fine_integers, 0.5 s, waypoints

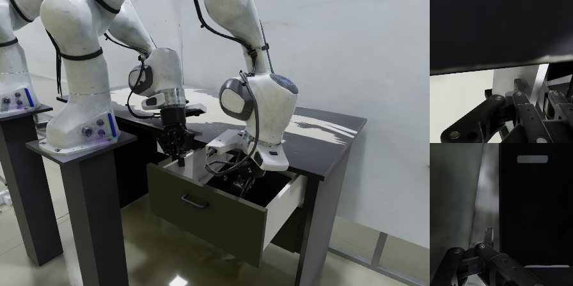R 85 -704 223, -8 25 -97, 98 17 -4, 81. L 106 -490 272, -24 -34 -91, 9 -94 33, 19. Camera -475 -1017 665, 76 52 -39, 57 -82 3
8491,-70440,22297,-18800,-22218,-1999,8106,10590,-48952,27196,27720,732,-3657,1912

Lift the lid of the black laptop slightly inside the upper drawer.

8547,-70001,20726,-18792,-22275,-2033,8144,7806,-48819,27189,27701,791,-3860,5
